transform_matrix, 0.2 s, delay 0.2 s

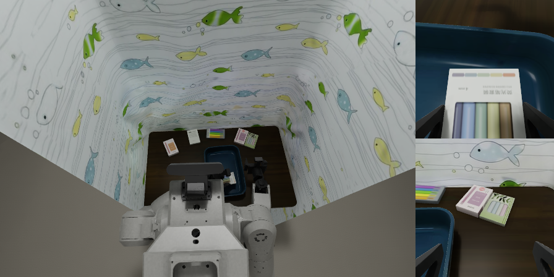R 423 -341 157, 93 0 -36, 1 -100 1, 89. L 328 -176 78, 12 -75 -65, -99 -17 1, 74. Camera -90 -28 1421, 47 -2 -88, -3 -100 1
right matrix: 0.358 0.006 0.934 0.423 0.008 -1.000 0.003 -0.341 0.934 0.007 -0.358 0.157; gripper: 0.089
left matrix: 0.114 -0.986 0.123 0.328 -0.642 -0.168 -0.748 -0.176 0.758 0.006 -0.652 0.078; gripper: 0.074

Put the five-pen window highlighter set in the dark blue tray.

right matrix: 0.358 0.006 0.934 0.423 0.009 -1.000 0.003 -0.341 0.934 0.007 -0.358 0.158
left matrix: 0.120 -0.986 0.119 0.331 -0.679 -0.169 -0.714 -0.184 0.724 0.005 -0.690 0.042; gripper: 0.059
